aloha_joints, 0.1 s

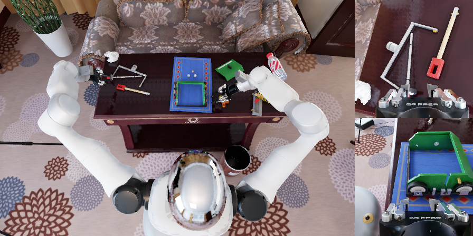R joints -129 -52 70 69 78 6 -64, 569 -128 48, -3 67 -74, 100 4 0, 41. L joints 118 46 -35 -52 -74 -31 49, 653 488 75, 49 -35 -80, -87 -18 -45, 36. Camera -84 43 1054, 46 2 -89, 6 -100 1
[2.061, 0.807, -0.605, -0.913, -1.299, -0.545, 0.849, 0.35, -2.246, -0.912, 1.224, 1.209, 1.355, 0.102, -1.124, 0.40]

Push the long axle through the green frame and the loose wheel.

[2.145, 0.785, -0.689, -0.797, -1.273, -0.580, 0.896, 0.34, -2.246, -0.912, 1.224, 1.209, 1.355, 0.102, -1.124, 0.39]
